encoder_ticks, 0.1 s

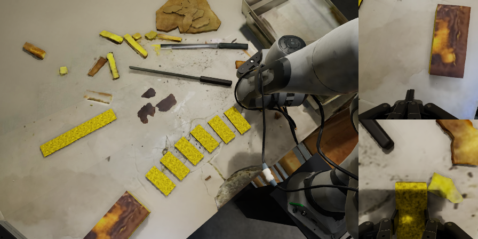R joints 32 13 -40 -158 31 166 -40, 359 -407 14, 0 -2 -100, 5 -100 2, 41. L joints 145 38 -121 -154 29 130 71, 368 413 192, 6 -16 -99, -95 -30 0, 1. Camera 233 58 943, 24 -19 -95, -61 -79 0
2411,2200,1597,248,2401,3934,1588,41,3697,2475,673,293,2380,3522,2853,1

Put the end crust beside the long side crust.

2558,2084,1394,217,2132,3886,1789,41,3697,2475,673,293,2380,3522,2853,0
